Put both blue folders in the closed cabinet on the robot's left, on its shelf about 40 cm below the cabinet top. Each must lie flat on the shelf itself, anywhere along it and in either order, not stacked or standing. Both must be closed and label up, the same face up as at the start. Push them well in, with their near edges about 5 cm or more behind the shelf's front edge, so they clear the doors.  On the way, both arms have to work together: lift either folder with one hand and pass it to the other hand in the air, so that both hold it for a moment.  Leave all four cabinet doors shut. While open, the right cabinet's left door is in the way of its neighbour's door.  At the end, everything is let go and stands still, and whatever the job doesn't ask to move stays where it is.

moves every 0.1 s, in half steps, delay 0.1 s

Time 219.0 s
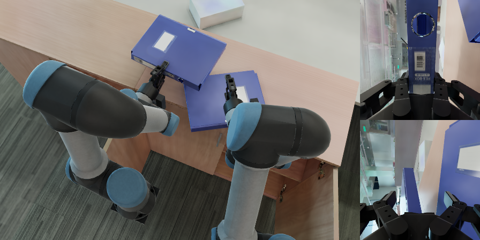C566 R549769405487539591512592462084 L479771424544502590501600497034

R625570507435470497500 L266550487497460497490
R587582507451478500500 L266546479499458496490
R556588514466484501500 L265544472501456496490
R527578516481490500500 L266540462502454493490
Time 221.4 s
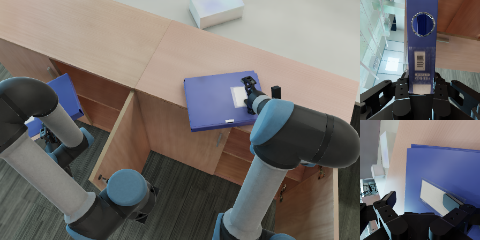C566 R564787408477564573519577439084 L358827381461516591521597492034

L626684568478572486490
L627676584485578488490
L628670597494582489490
L613664617505580496490
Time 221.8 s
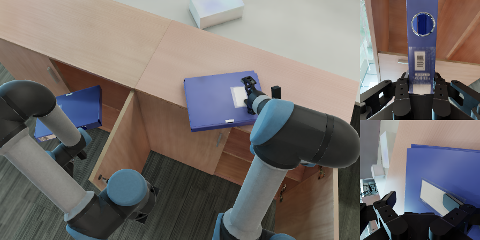C566 R564787408477564573519577439084 L372849390491526596521595476034

L598662633515580499490
L572656651524572507490
L551652662532566512490
L527646673539556516490
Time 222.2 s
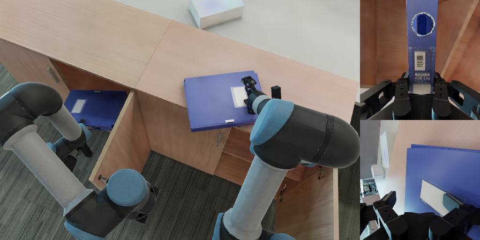C566 R564787408477564573519577439084 L383868407522520595513596477034

L512642678545550518490
L507630669542540517490
L510620660537532515490
L520606641527522510490
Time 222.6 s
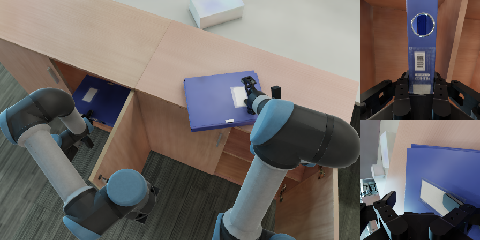C566 R564787408477564573519577439084 L384884428540506592503600492034

L530594627517514507490
L531580601510508505490
L529570581505504502490
L519554553
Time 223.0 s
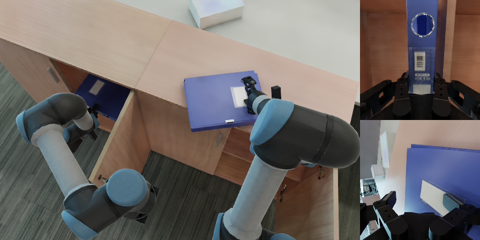C566 R564787408477564573519577439084 L388895443545501589500600499034

L511540532
L506526517
L503516508
L501510504
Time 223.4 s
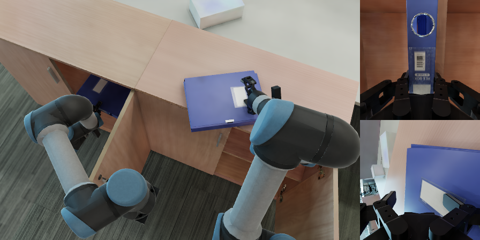C566 R564787408477564573519577439084 L389900446545501589500600499034

L499506503
hold
hold
hold
